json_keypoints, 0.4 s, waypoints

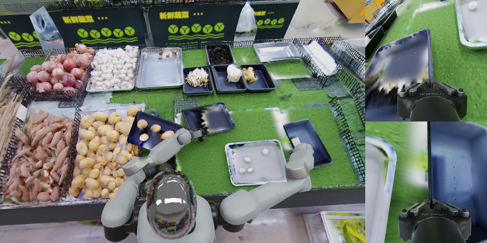R 442 -836 -38, 33 -35 -87, 9 -91 40, 5. L 612 -242 5, 41 -64 -65, -90 -16 -40, 5. Camera -128 -30 1363, 53 -2 -85, -6 -100 -1
{"right": {"points": [402.3, -793.9, 66.4, 441.3, -825.3, -43.4, 443.5, -847.6, -33.5]}, "left": {"points": [563.0, -165.1, 83.5, 600.8, -243.8, 0.2, 623.3, -239.7, 10.3]}}

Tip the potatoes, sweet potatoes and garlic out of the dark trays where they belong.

{"right": {"points": [402.2, -794.1, 66.6, 441.4, -827.3, -42.2, 443.2, -845.5, -34.2]}, "left": {"points": [563.9, -164.2, 63.2, 604.2, -241.7, -19.7, 622.2, -238.4, -11.6]}}
